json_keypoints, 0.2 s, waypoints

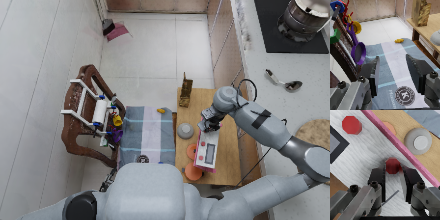R 377 -229 415, -5 6 -100, 82 57 0, 20. L 181 195 329, 91 -19 -37, -20 -98 0, 34. Camera 28 -34 1420, 41 2 -91, 5 -100 1
{"right": {"points": [383.4, -236.2, 535.0, 361.1, -240.2, 415.5, 393.8, -217.3, 415.3]}, "left": {"points": [71.8, 218.0, 373.2, 175.4, 168.8, 328.6, 186.4, 221.8, 328.6]}}

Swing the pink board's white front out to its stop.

{"right": {"points": [395.9, -207.7, 546.3, 383.8, -204.8, 426.5, 400.6, -193.9, 426.7]}, "left": {"points": [71.9, 217.8, 373.2, 175.4, 168.6, 328.6, 186.4, 221.7, 328.5]}}
